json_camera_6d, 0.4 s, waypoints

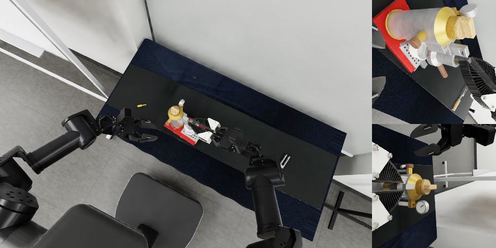R 30 -7 1001, -75 -38 54, 55 -81 20, 12. L -147 40 1044, 83 16 54, 13 88 -46, 43. Camera 1174, -1 -25 -97
{"right": {"position": [0.030, -0.007, 1.001], "rotation": [-0.360, -0.443, -0.821, 0.549, -0.812, 0.198], "gripper": 0.012}, "left": {"position": [-0.147, 0.040, 1.044], "rotation": [0.548, -0.447, -0.707, 0.129, 0.880, -0.457], "gripper": 0.043}}

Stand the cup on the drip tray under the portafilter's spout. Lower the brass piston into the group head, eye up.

{"right": {"position": [0.030, -0.006, 1.003], "rotation": [-0.359, -0.442, -0.822, 0.549, -0.812, 0.197], "gripper": 0.000}, "left": {"position": [-0.147, 0.040, 1.044], "rotation": [0.548, -0.447, -0.707, 0.129, 0.880, -0.456], "gripper": 0.044}}
